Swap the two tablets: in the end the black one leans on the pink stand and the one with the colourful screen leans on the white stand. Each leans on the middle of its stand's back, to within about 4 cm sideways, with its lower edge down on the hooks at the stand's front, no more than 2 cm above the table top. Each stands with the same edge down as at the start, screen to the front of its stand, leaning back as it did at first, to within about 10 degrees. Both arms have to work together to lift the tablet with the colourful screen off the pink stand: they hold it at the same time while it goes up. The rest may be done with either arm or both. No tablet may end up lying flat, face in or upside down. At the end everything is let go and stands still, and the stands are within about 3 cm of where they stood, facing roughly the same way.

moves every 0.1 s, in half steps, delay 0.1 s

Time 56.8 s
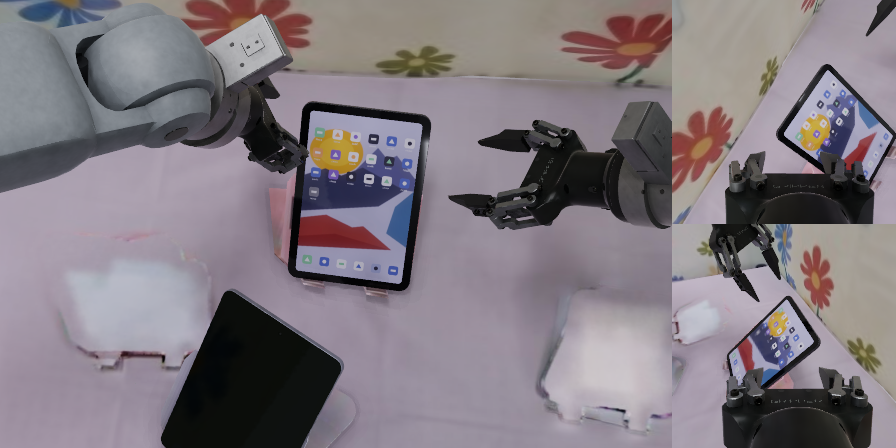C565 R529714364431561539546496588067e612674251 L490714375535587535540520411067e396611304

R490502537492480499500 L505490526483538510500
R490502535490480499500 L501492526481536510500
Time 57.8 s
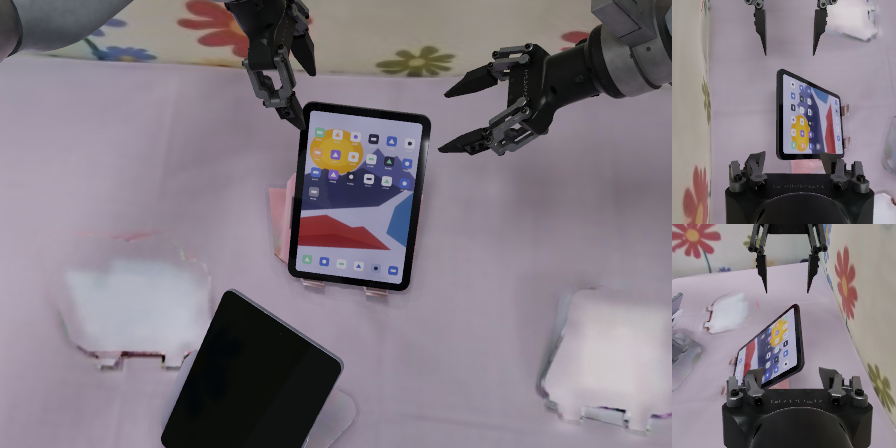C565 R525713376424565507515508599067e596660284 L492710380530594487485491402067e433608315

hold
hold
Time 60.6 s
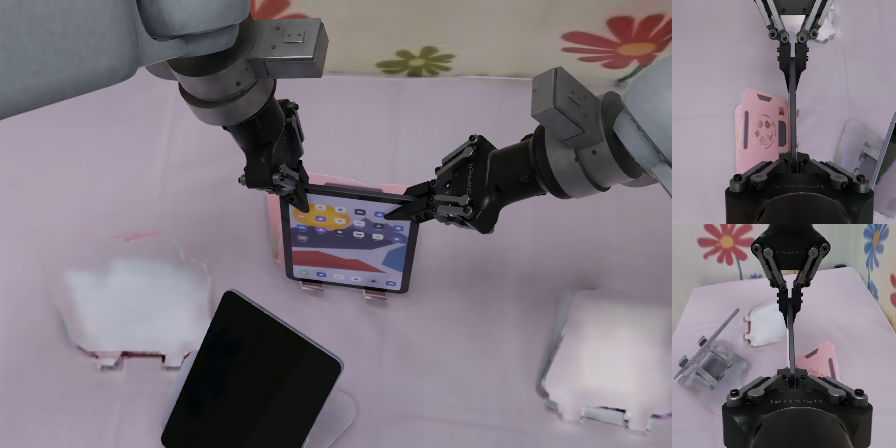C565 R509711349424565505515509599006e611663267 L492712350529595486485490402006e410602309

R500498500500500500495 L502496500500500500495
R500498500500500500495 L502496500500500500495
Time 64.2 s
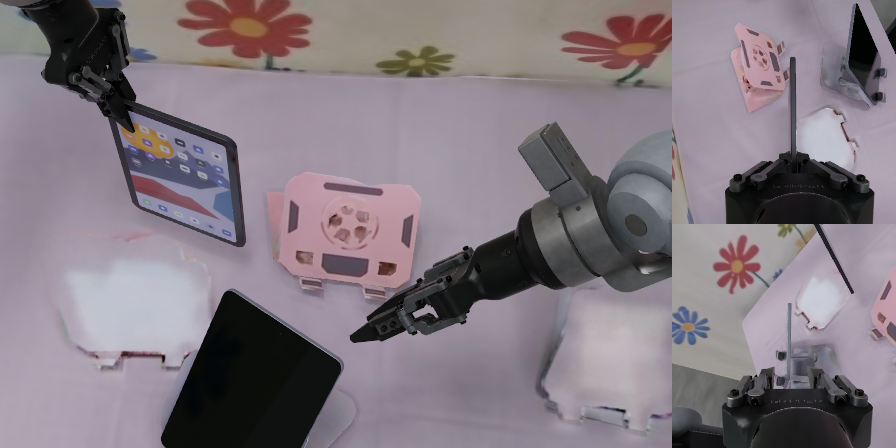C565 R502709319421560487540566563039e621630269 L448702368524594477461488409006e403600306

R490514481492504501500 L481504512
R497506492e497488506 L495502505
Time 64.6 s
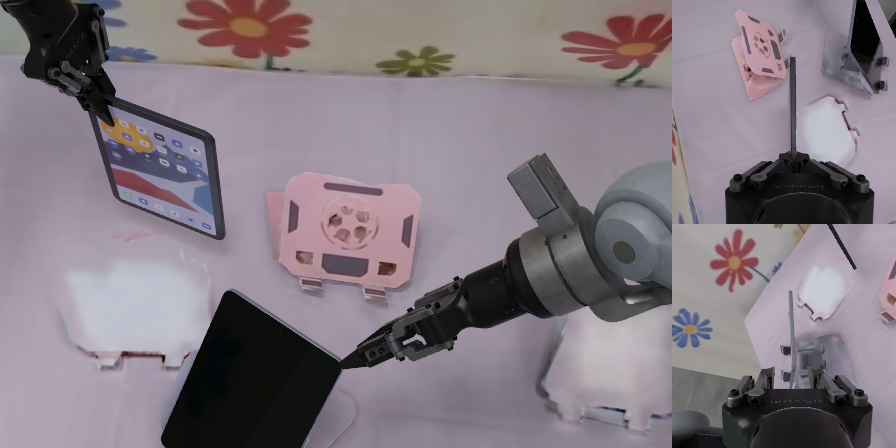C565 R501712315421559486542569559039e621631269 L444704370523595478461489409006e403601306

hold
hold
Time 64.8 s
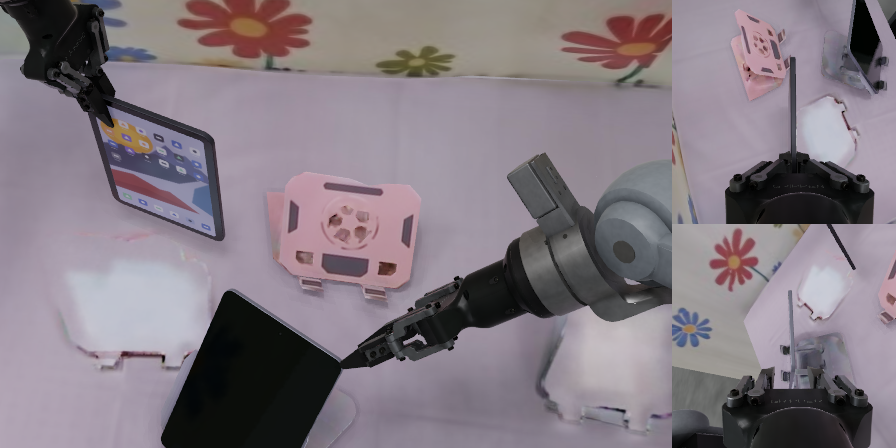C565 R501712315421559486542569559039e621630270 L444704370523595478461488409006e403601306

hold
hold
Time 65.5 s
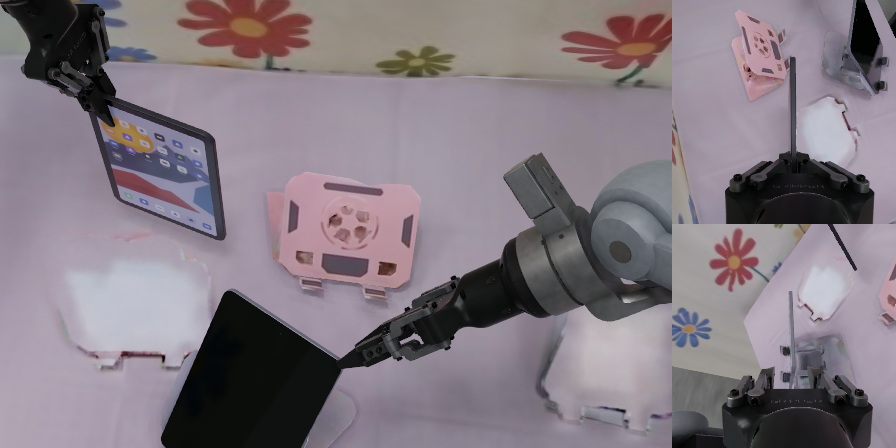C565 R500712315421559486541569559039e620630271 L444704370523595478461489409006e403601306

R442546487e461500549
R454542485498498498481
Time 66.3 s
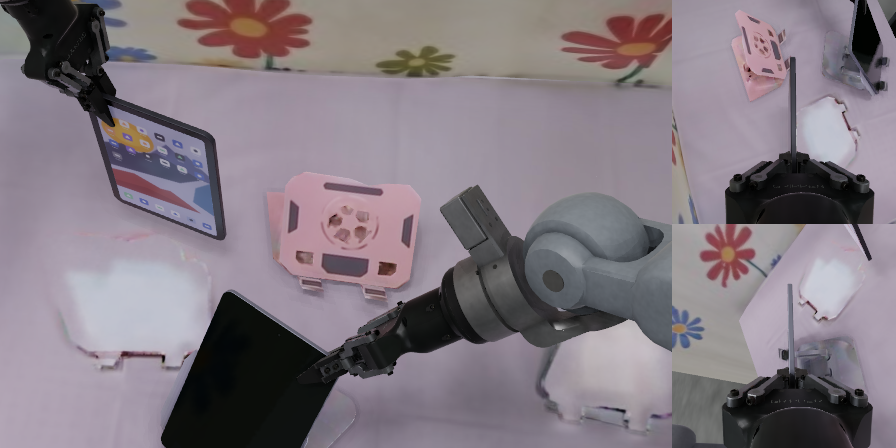C565 R489722313421560486542569559006e613631280 L444704370523595478461489409006e403601306

R498498500500500500495
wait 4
R502480504
R505462505
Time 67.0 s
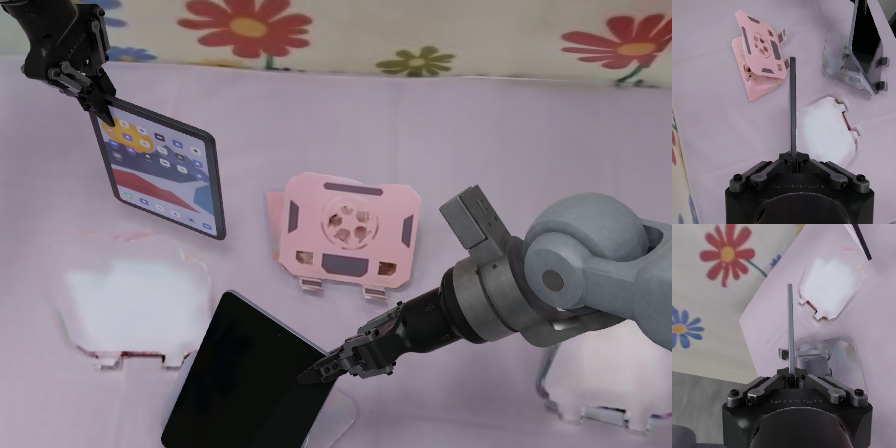C565 R489721312421560486542569559006e613630280 L444704370523595478461489409006e403601306

R517432522499494506495 L504488485500500502495
R530412535497490510495e497436506 L506476469501498506495
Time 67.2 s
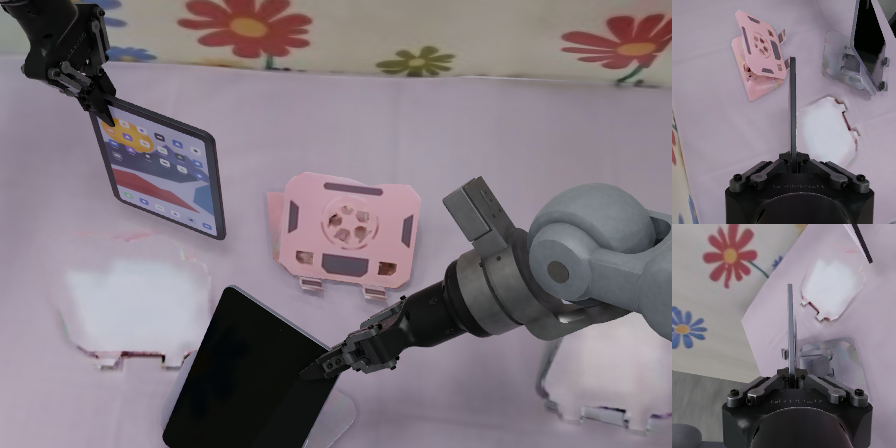C565 R490717312421559484541570559006e614627279 L444703370523595478461489409006e403600306

R550406563497488510495e487428514 L514462448499498512495e491436473
R563408571497484510495 L518456433500498514495e496428468
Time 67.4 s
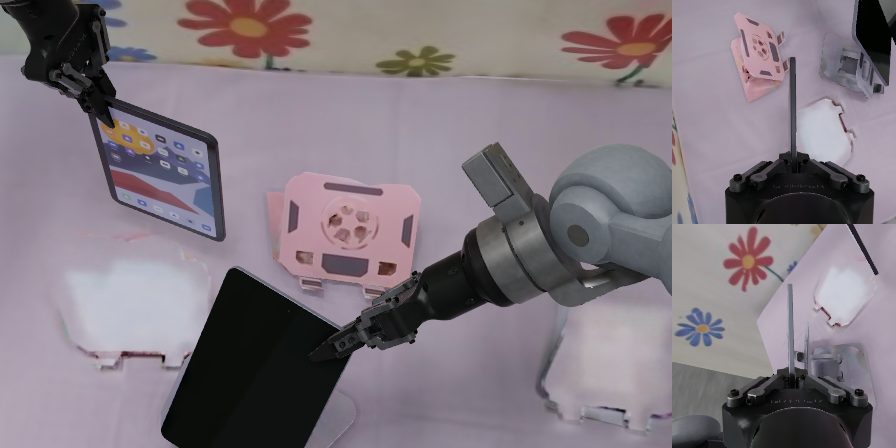C565 R493707315419555479534573559006e613622280 L445700367520596479463488408006e402595304

R570424582506482501495 L527448420497502512495
R573436590513482494495 L528446412497502510495
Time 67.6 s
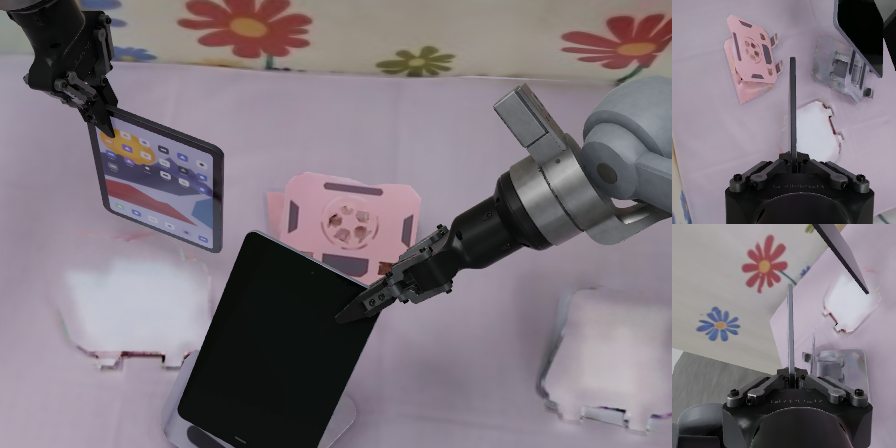C565 R500698321420553472527574561006e611617282 L447694360516597480464487408006e401588300

R561458590524482485495e455426529 L532450410495504505495
R554482586535484474495e452418524 L536454411494506499495
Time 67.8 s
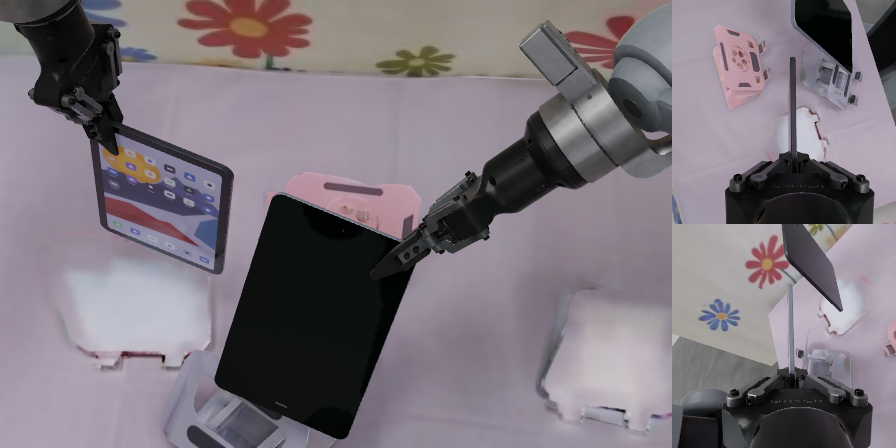C565 R506693329423557470525569567006e608611284 L450689352513597479464485408006e400582296

R539496578539482473495 L549462402489508489495
R521496576540482481495 L562466394484512480495
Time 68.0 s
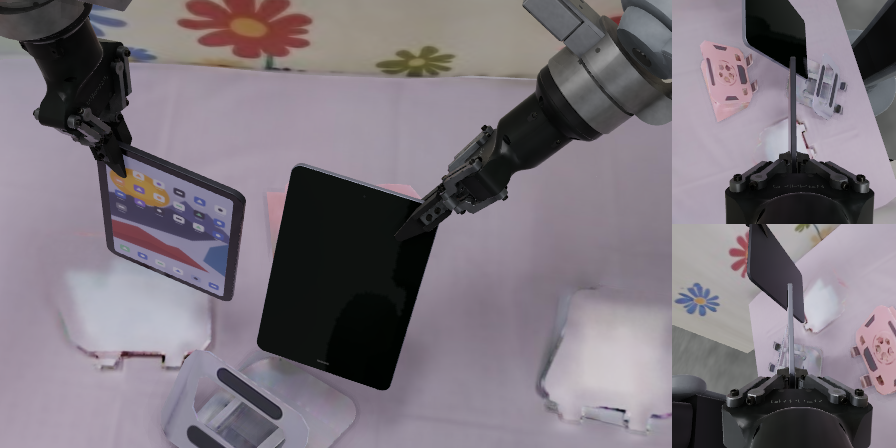C565 R512692337432568473527557578006e603604287 L454684344514596477462483409006e397579293

R505498576541482487495 L559500388480518486495
R493496579541482493495e468476516 L555530387479522494495
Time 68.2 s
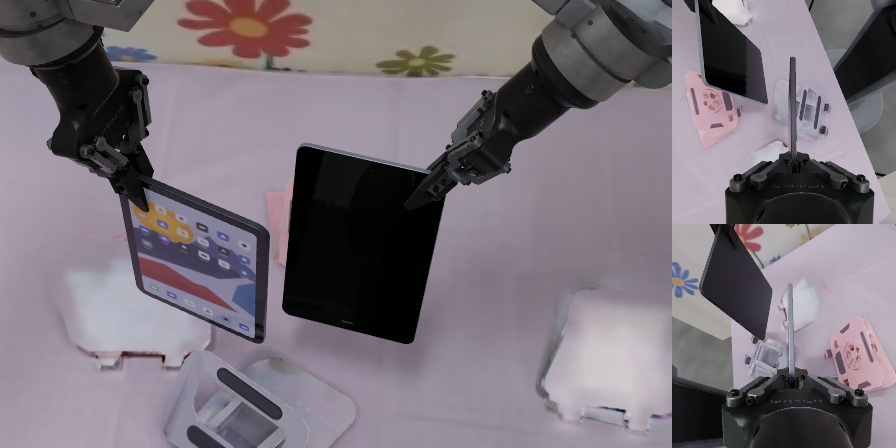C565 R513693345438576480524543587006e600600289 L461681333519593470457481412006e395579291

R488494568534484498495e471484513 L541550403481522506495e546498529
R492498555526488497495 L525558425484518516495e567496537
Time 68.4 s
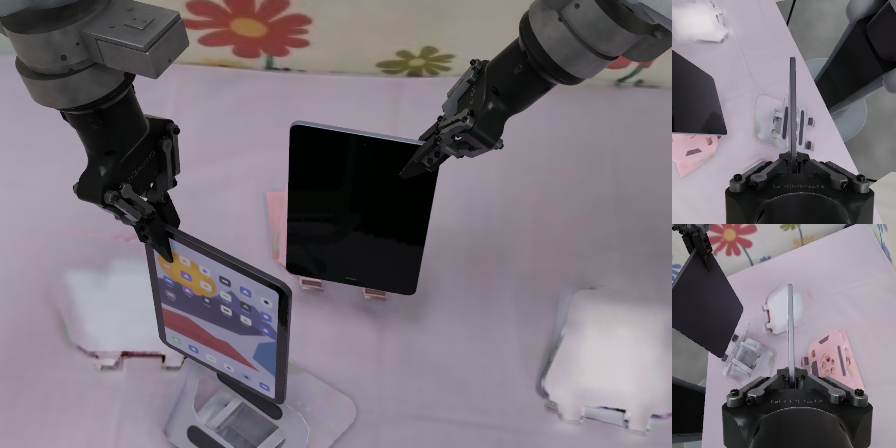C565 R512692352440579486518530594006e597598290 L466685323517591462451475417006e398579293

R496498537516494498495 L513546452490512515495
R495498525510496499495 L506532467491508511495
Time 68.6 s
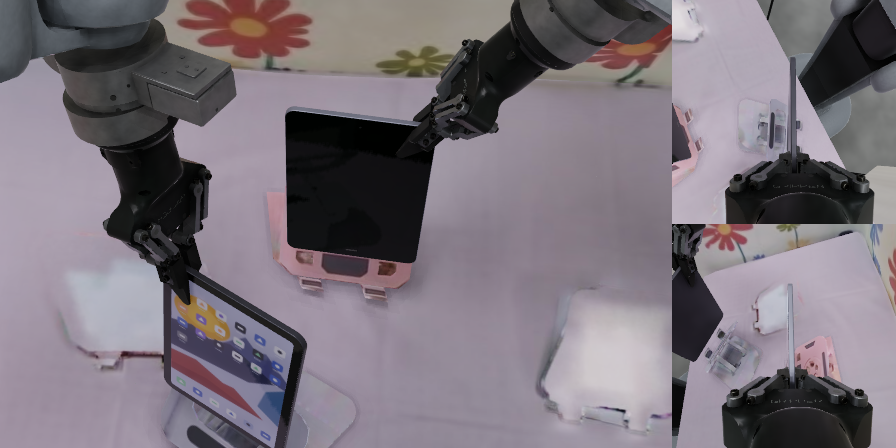C565 R511693356442581491515522596006e595598291 L468690317510590457447469421006e404578296

R497498512506498499495 L502514486496504504495
R499498506 L499504492
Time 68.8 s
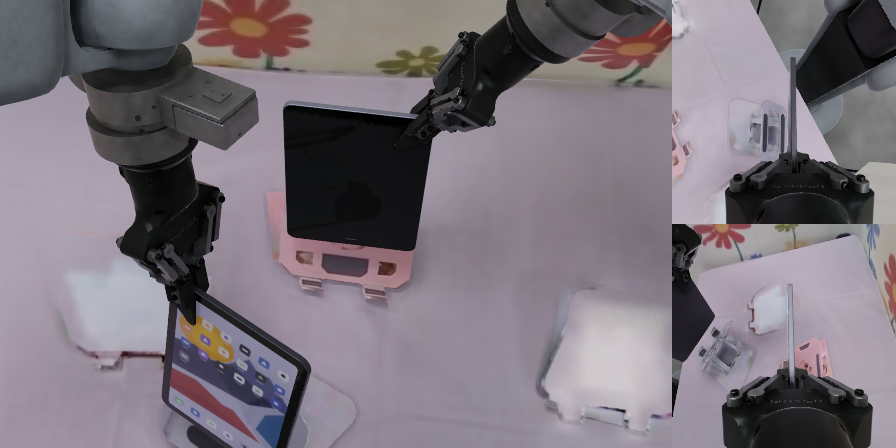C565 R511693358442581492514520597006e594598292 L469692314506589455446465423006e407579298

Le504494500
R500496504 Le506494499
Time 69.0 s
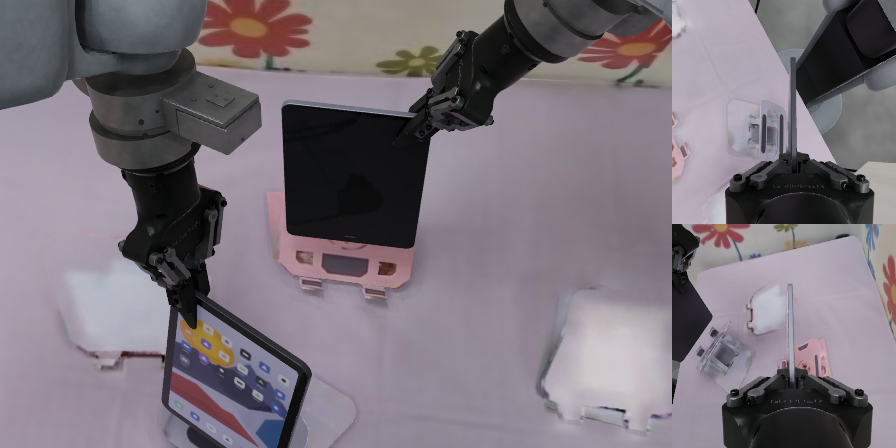C565 R511693358442581492514519597006e594598292 L469693314506589455446465423006e407579298

R500496504
R500498504
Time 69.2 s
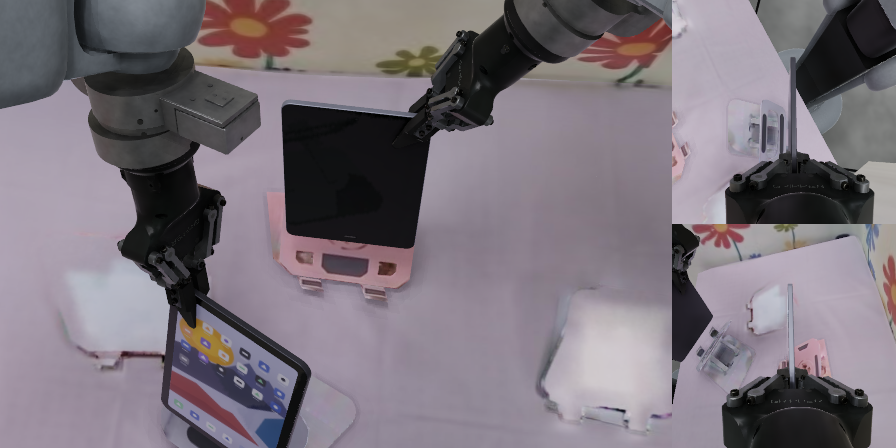C565 R511693358442581492514519597006e594598292 L469693314506589455446465423006e408578298

hold
hold
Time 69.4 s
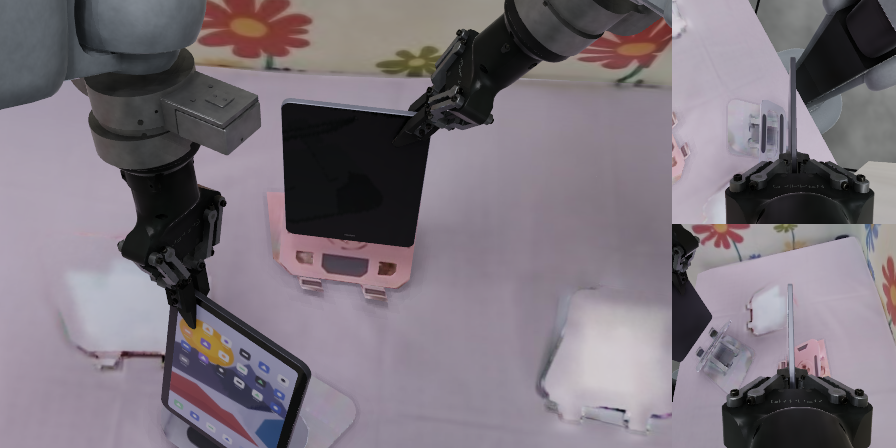C565 R511692358442581493514519597006e594598292 L469693314506589455446465423006e408578298

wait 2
R499512494 L496516496
R499526490 L493530493
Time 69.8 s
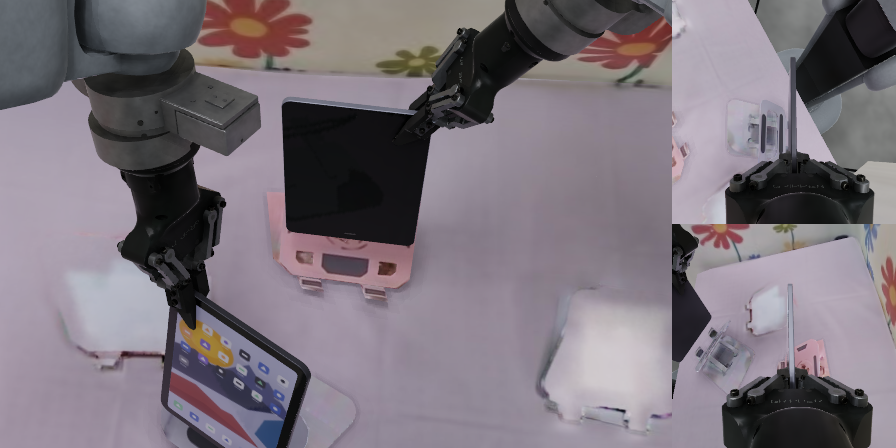C565 R511692359442581493514518597006e594598292 L469693314506589455446465423006e408578298

R497552478 L490552487
R497570472 L488566483498502500495
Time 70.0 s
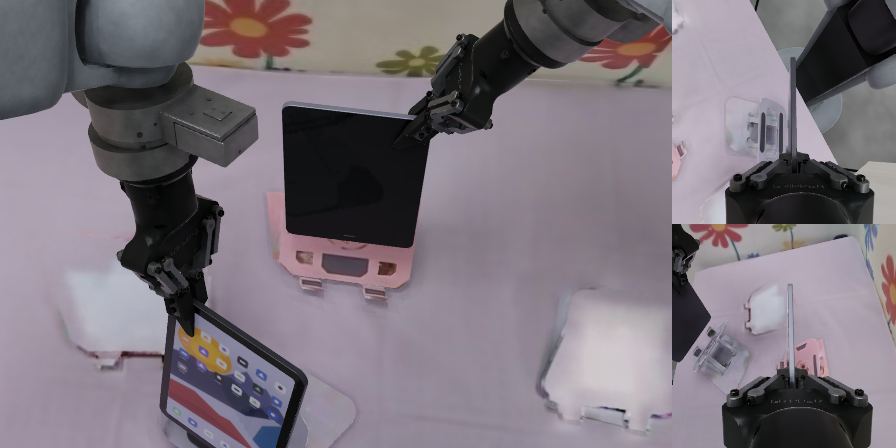C565 R511695358442581494514518597006e595599292 L468697313506589455446465423006e408580299

R497568470 L488564481
R497558474e512536501 L490554485
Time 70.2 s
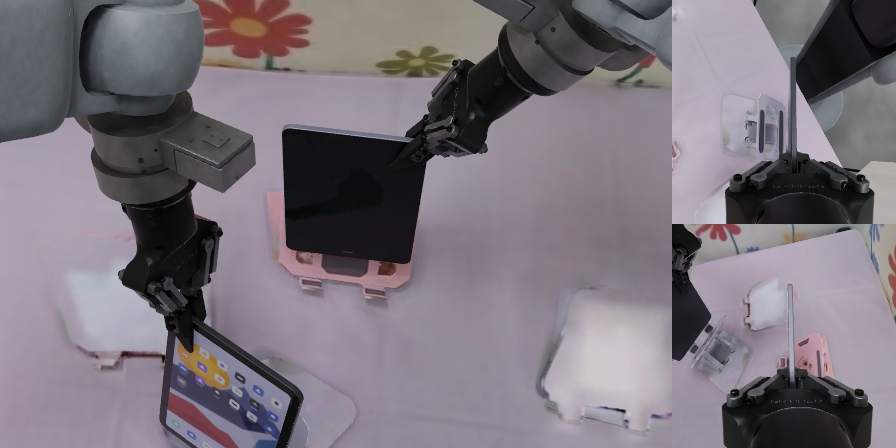C565 R510702356442581494514518597006e595602292 L467704311506589455446464424006e408583301

R498542482e512530501 L495538491
R496530484 L495528493
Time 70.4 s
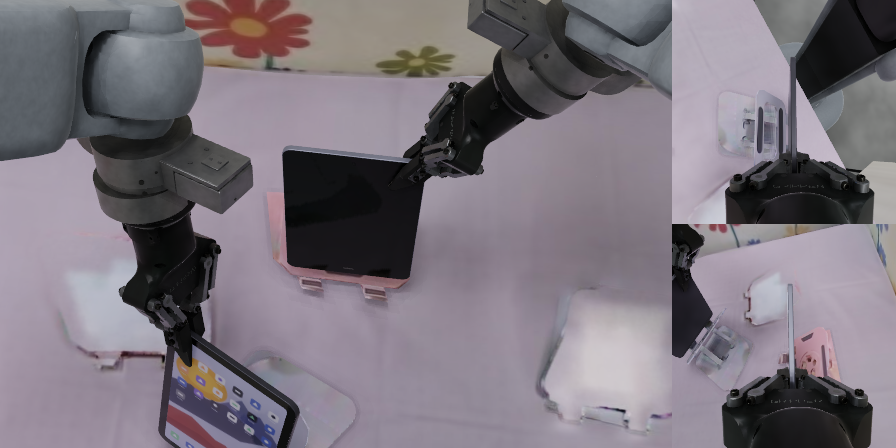C565 R511707354442581493514518597006e596605292 L466709310505589454446464424006e408585302

R495518491 L498518496
R497514492 L498512498
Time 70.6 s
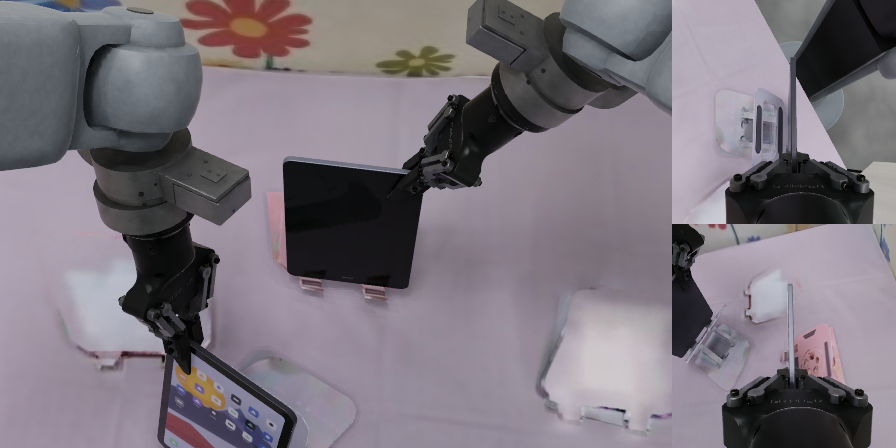C565 R510710353442581493514518597006e597607292 L466711309505589454446464424006e408586303

R498508496 L498506500
R500504496
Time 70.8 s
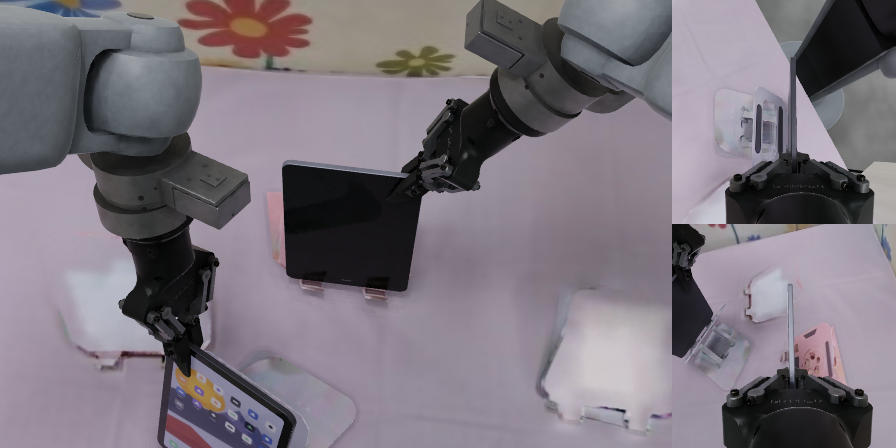C565 R510711353442581493514518597006e597607292 L465712309505589454446464424006e408587303

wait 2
R500502496
R500502496
hold
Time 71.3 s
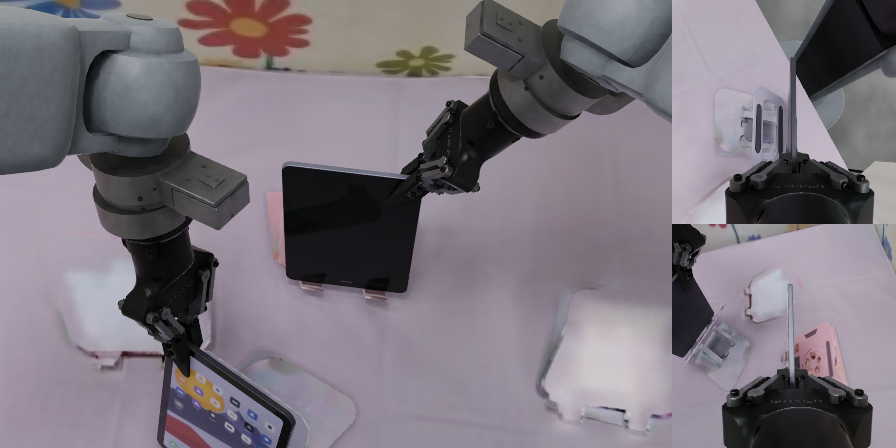C565 R510711352442581493514519597006e597607292 L465712309505589454446464424006e408587303

hold
hold
R500502500500500500514 L500500500500500500514
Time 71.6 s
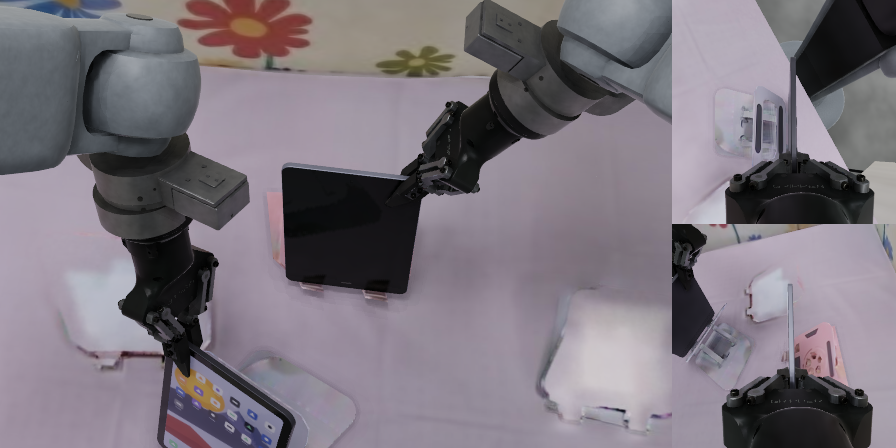C565 R510711352442581493514519597006e597607292 L465712309506589454446464424006e408587303

R500502500500500502510 L500500500500500500510
R500500500500500500507 L500500500500500500507
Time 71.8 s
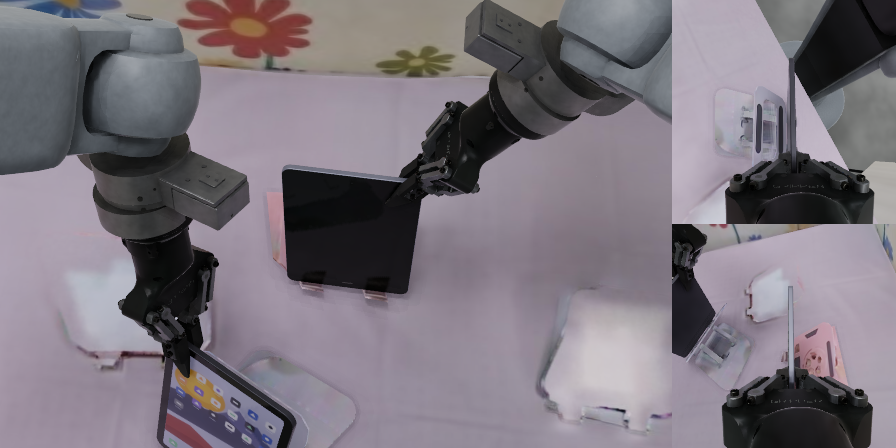C565 R510711352442581493514518597011e597607292 L465712309506589454446464424011e408587303

hold
hold
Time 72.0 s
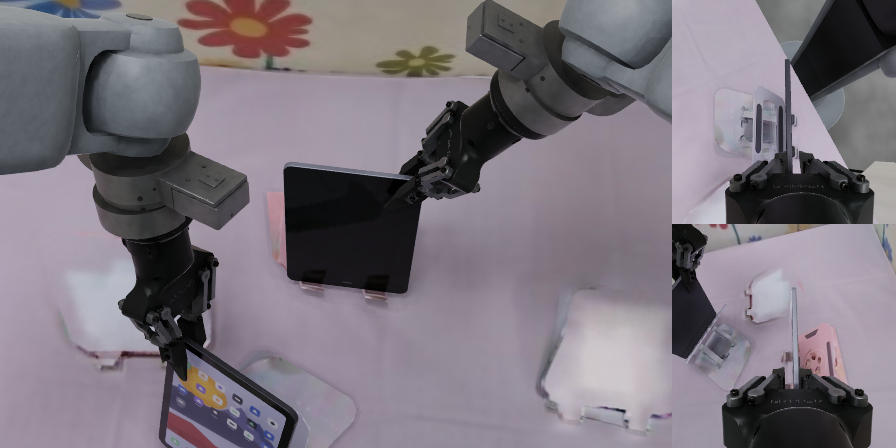C565 R510711352442581493514518597015e597607292 L465712309506589454446464424015e408587303

hold
R503508528500500500509 L514512518500500500508
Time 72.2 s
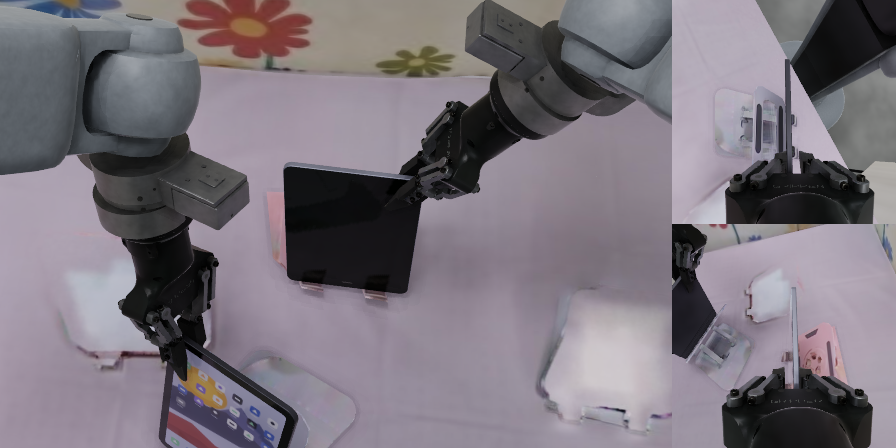C565 R510711352442581493514518597015e597607292 L465712309506589454446464424015e408587303

R506516554500500500509 L526522537500500500508
R510526569500500500513 L531530545500500500511
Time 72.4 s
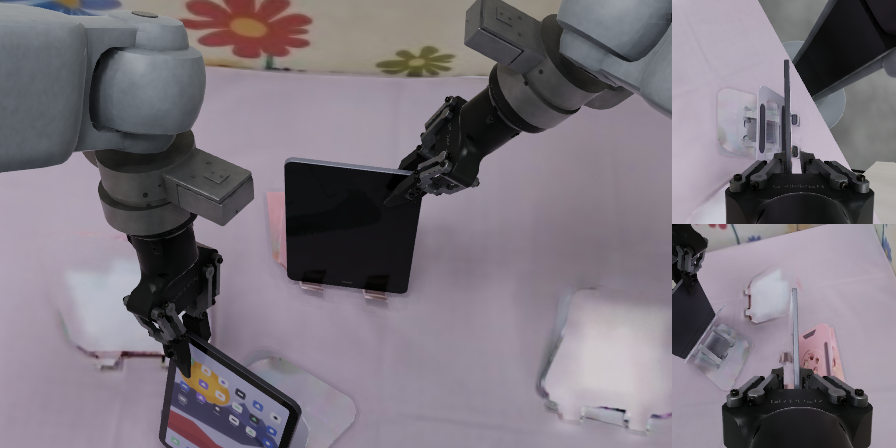C565 R510712355442581492513519597020e595609294 L467714311506589454446464424019e410589304

R512530569500500500508 L530532547500498500507
R512538567502502500512 L529538543500498500510
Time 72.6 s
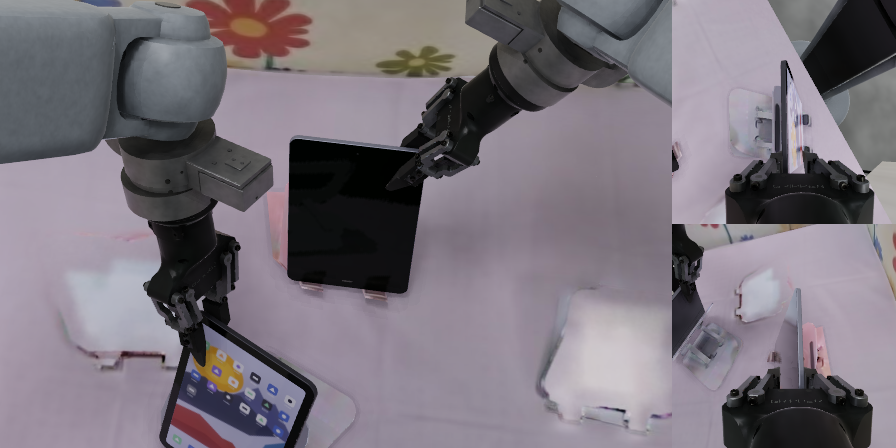C565 R511714362441581492513519597027e590612297 L470717316506589454445464424025e414592307

R512540565502502500508e457562525 L529540543502500500507
R511546559500502500512 L517522526500500502535
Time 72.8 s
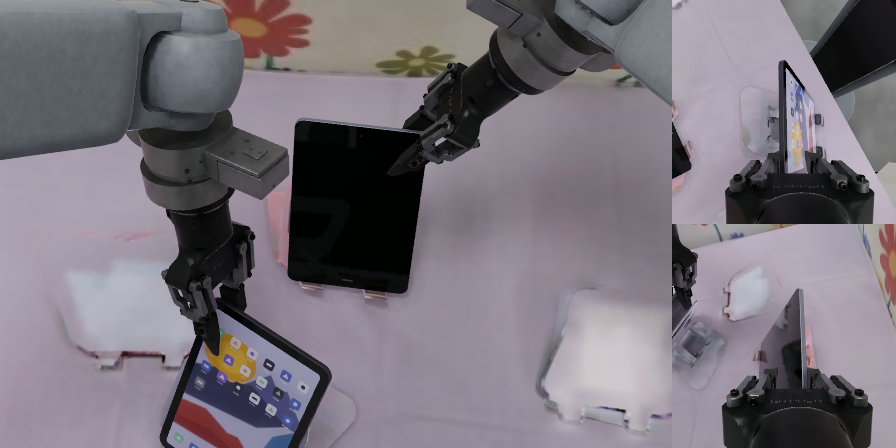C565 R512718368442581492513519597034e585617300 L473721320506589454446464424031e418595310

R507548558500502500509 L505504509500500502532
R506530536502502498526 L499482512502500500526
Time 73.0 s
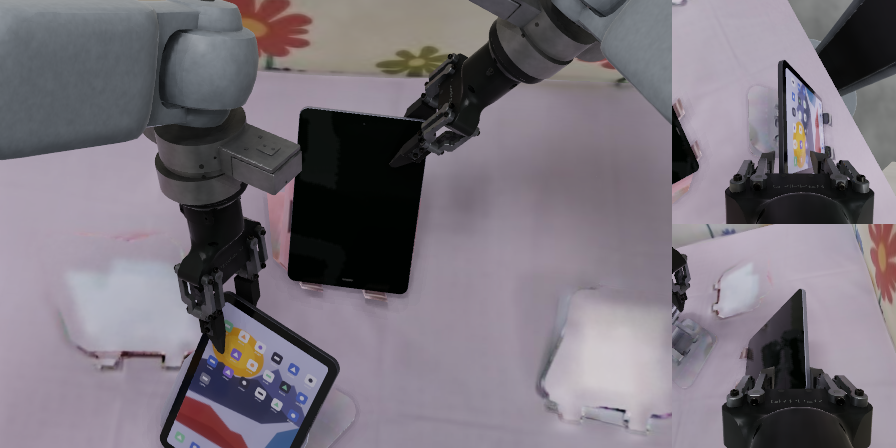C565 R513722373441581492513519597041e580624302 L474723322505589454446464424051e420598311

R506508515502502500522 L498468516500500500510
R517484506500500500519 L498442530500500500514
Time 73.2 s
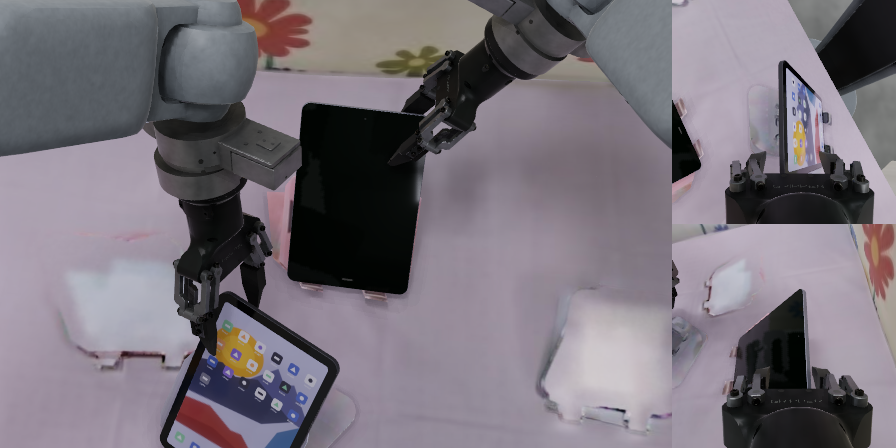C565 R513725376442581493513519597056e577627303 L474721323505589454446464424067e420597311

R525470505500500500509 L497426541502500500511
R539446510502502500514 L500420548511496495529
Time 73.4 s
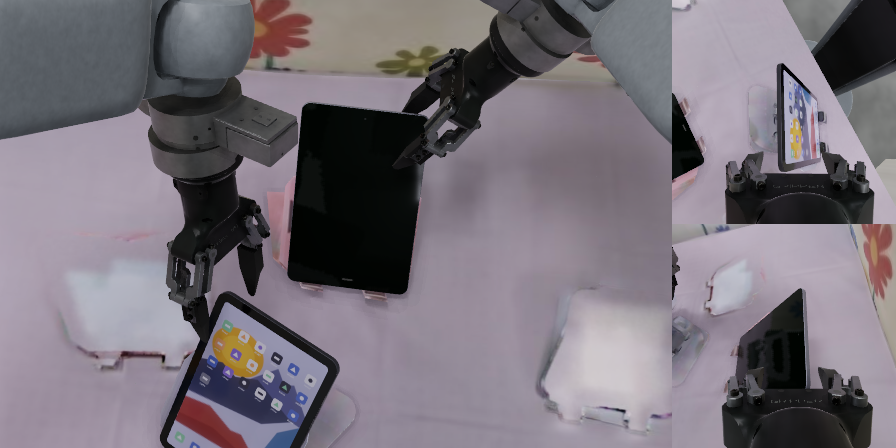C565 R514723376441581492513519597067e577626303 L473714325505588453446463425075e420594310

R549430508500502500511 L499424544517494490524
R554426510500500500529e533470486 L497446527515494490516
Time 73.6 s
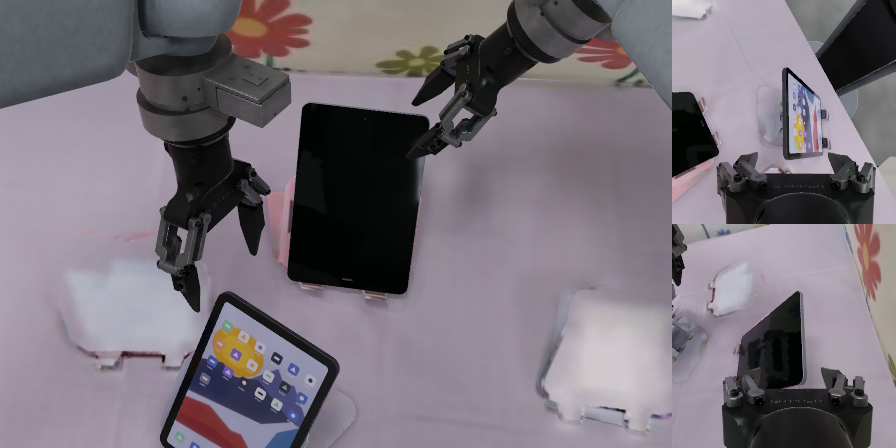C565 R518717377441581492514519597075e580623302 L473706330508590458446468422092e417589307

R552428510502500498524e529476487 L500466514511496495500
R535446510502502500516 L500486502
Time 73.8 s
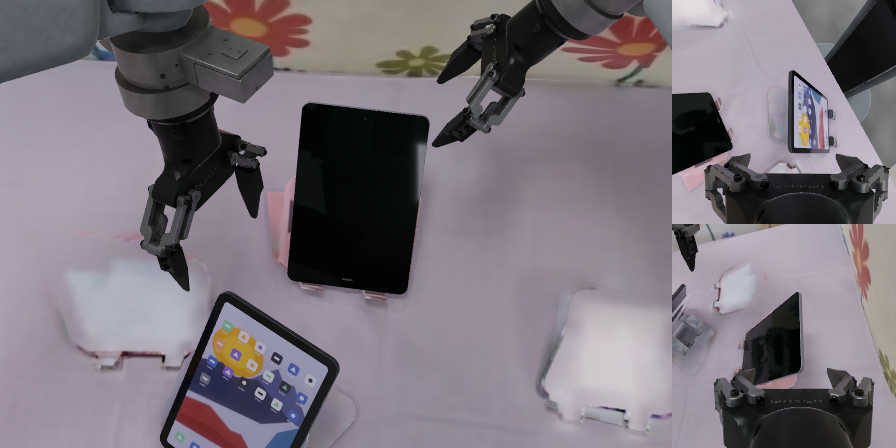C565 R524710377442581492513519597092e583620301 L473701333511592463447474419101e413586305

R521462508 L502496502
R508486501 L500500500
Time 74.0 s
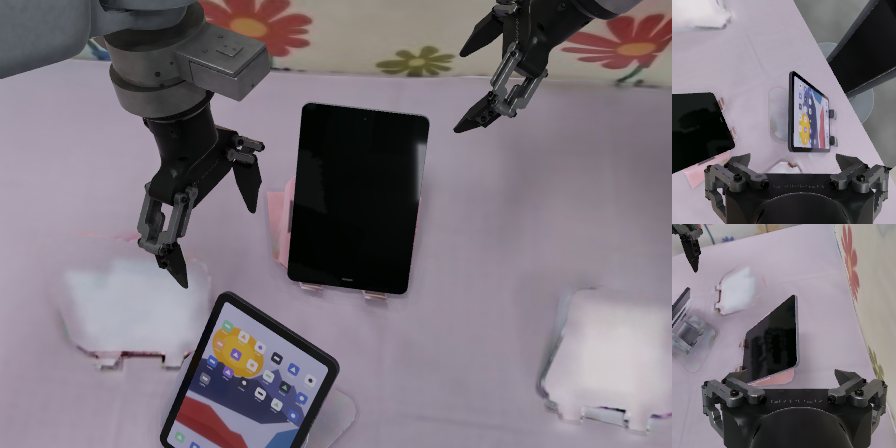C565 R527705378442581493514519597101e585618300 L473700333512593464447475419101e412585304

R506494501
R504500502
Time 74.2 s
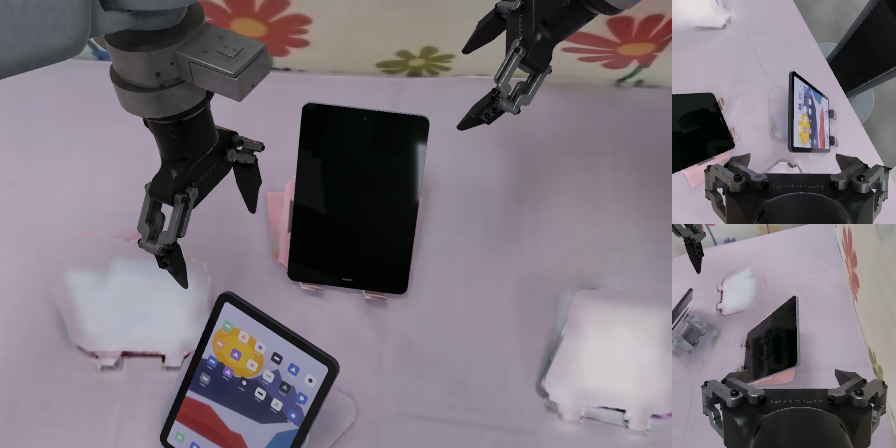C565 R527704378442581493514519597102e585618300 L473700333512593464447475419101e412585304

hold
hold
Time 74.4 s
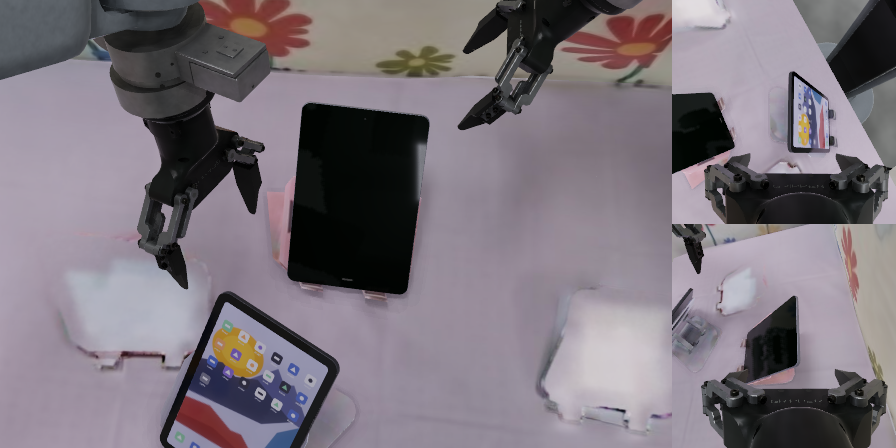C565 R527704378442581493514519597102e585618300 L473700333512593464447475419101e412585304

hold
hold
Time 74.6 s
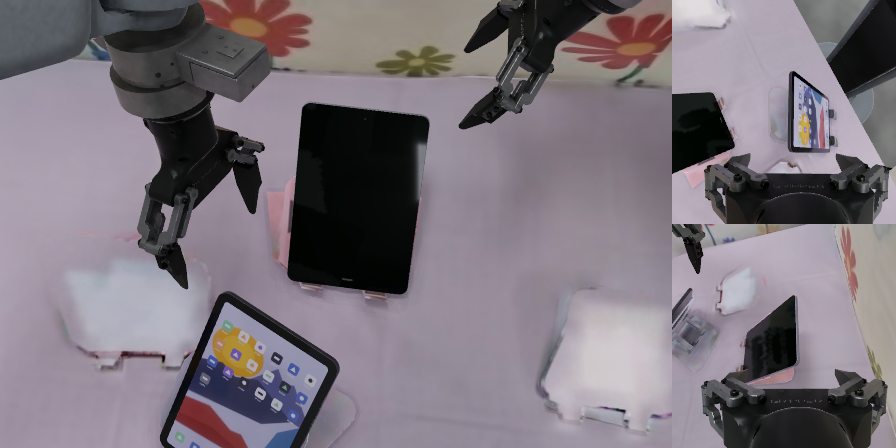C565 R527704379442581493514518597102e585618300 L473700333512593464447475419101e412585304

hold
hold
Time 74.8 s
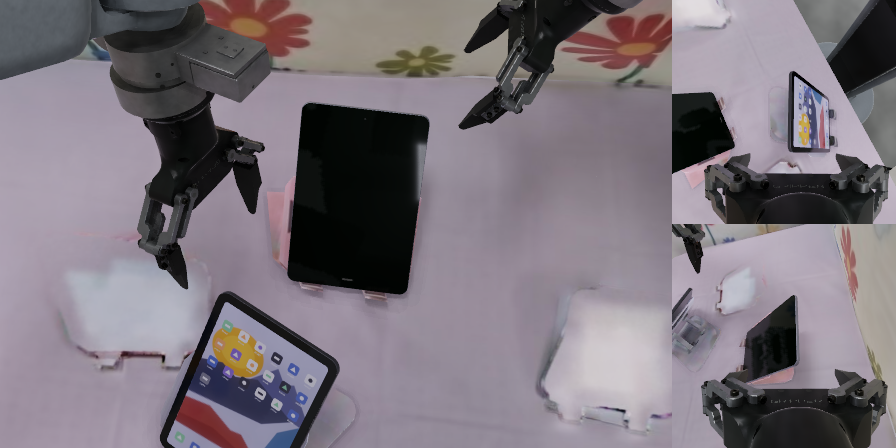C565 R527704379442581493514518597102e585618300 L473700333512593464447475419101e412585304

hold
hold
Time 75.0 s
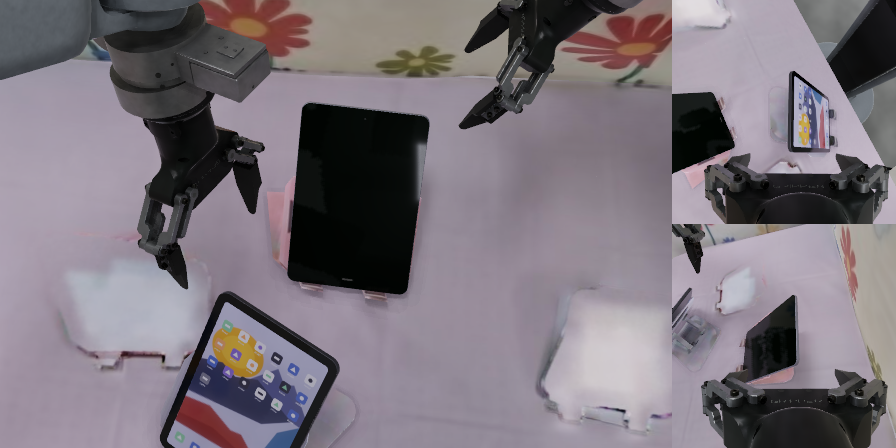C565 R528704379442581493514518597102e585618300 L473700333512593464447475419101e412585304

hold
hold
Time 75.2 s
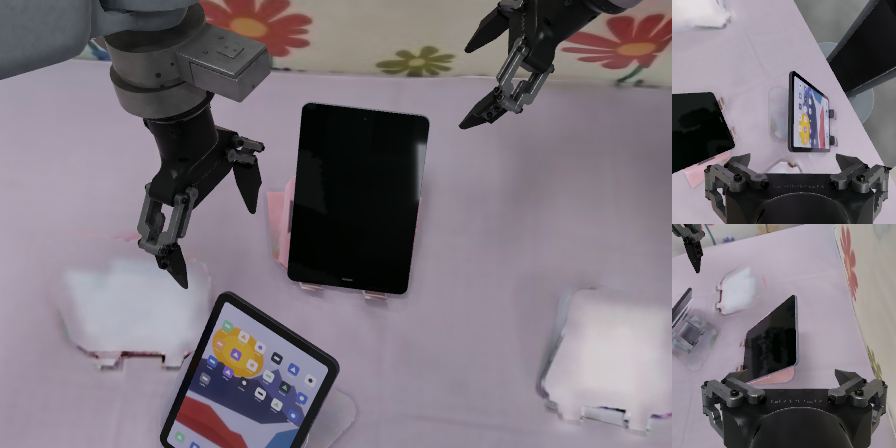C565 R528704379442581493514518597102e585618300 L473700333512593464447475419101e412585304

hold
hold
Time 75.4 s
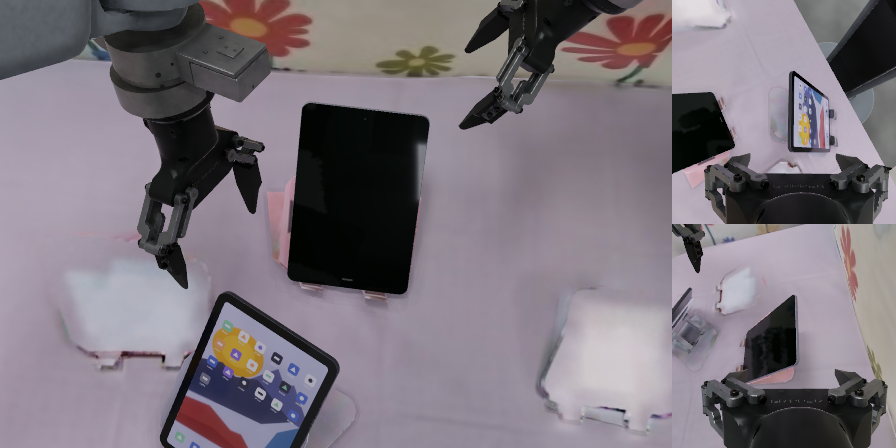C565 R528704379442581493514518597102e585618300 L473700333512593464447475419101e412585304

hold
hold
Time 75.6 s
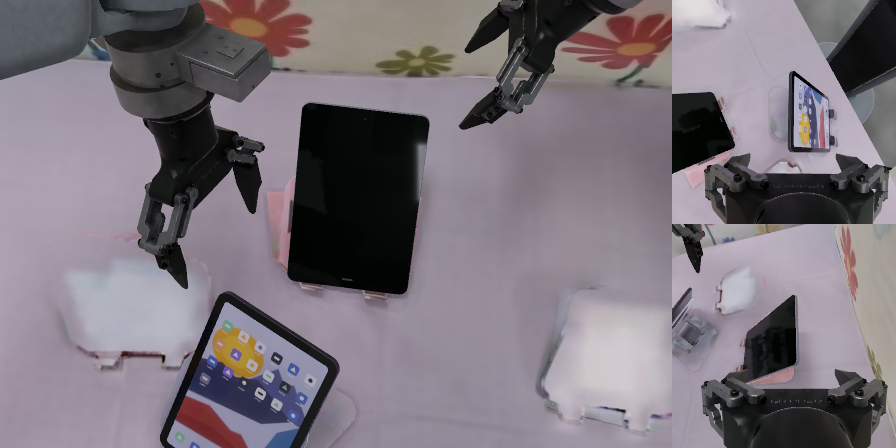C565 R528704379442581493514518597102e585618300 L473700333512593464447475419101e412585304

done
